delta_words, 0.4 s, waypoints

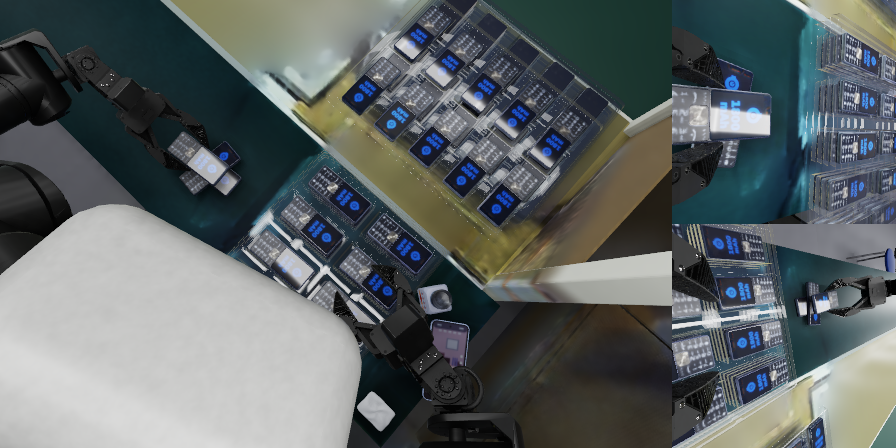R 34 721 27, -46 63 63, 80 0 59, 70. L -294 835 289, 56 70 -43, -61 0 -79, 55. Camera 891, 0 99 17, 100 0 0

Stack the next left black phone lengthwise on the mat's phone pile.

R right 0 tipaway 0 open 1 L right 3 down 6 near 2 tipaway 0 close 15
